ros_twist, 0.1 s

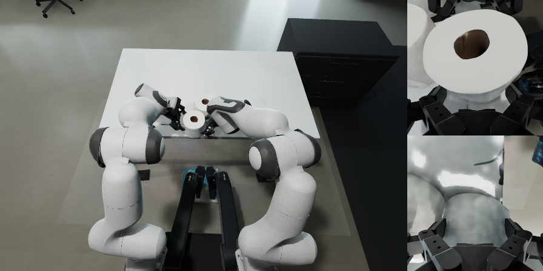R 623 12 55, 18 61 -77, -98 15 -11, 84. L 636 114 61, 0 -64 -77, -99 13 -11, 85. Camera -109 13 1096, 54 0 -84, 3 -100 2

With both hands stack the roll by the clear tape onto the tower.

right_twist: {linear: {x: -0.002, y: -0.012, z: 0.046}, angular: {x: 0.00, y: 0.00, z: 0.00}}
right_gripper: {position: 0.084}
left_twist: {linear: {x: -0.001, y: 0.011, z: 0.046}, angular: {x: 0.00, y: 0.00, z: 0.00}}
left_gripper: {position: 0.085}
